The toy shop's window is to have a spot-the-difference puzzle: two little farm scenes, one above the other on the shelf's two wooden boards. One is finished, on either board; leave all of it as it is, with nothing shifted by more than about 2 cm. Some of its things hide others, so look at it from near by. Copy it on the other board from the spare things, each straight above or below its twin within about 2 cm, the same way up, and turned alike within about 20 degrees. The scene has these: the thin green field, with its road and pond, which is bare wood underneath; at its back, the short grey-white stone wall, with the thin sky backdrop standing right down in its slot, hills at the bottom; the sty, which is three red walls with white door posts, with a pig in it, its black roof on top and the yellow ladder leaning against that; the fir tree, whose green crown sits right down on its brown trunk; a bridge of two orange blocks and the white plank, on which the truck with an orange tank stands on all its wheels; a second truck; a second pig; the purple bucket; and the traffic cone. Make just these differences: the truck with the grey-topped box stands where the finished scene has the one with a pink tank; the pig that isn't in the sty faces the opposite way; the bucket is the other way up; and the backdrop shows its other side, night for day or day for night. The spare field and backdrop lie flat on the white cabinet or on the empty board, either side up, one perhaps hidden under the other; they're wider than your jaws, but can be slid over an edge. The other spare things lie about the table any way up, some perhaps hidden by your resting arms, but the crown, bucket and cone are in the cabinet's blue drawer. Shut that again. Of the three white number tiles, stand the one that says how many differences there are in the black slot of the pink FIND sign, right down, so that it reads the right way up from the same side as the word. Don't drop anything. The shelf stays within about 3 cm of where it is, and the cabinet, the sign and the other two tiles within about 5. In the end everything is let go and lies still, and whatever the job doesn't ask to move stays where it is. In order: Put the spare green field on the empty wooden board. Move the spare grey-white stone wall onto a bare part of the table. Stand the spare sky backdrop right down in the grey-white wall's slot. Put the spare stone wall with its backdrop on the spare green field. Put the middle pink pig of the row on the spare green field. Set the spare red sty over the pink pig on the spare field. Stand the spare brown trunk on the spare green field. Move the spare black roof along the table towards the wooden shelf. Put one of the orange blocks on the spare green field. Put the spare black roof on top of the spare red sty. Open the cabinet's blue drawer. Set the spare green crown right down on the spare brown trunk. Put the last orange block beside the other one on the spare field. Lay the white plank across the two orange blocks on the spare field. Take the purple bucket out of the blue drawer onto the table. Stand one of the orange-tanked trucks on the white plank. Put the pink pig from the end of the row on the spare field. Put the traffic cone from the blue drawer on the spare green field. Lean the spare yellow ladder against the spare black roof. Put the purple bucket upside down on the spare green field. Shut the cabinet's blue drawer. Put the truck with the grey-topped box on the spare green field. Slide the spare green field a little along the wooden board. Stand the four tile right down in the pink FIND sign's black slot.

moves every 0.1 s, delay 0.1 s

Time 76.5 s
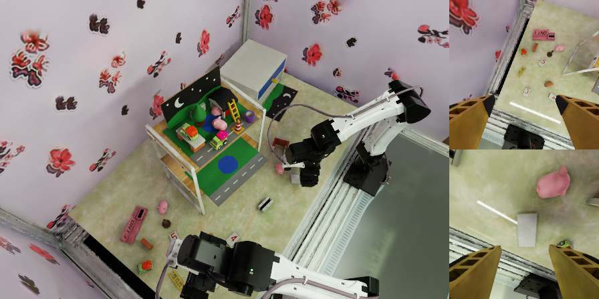C558 R571745373499600499506501600068 L477692283452587513526500597093

hold
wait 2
R496504501500500502500
R493508502500501503500
R491517502500501503500
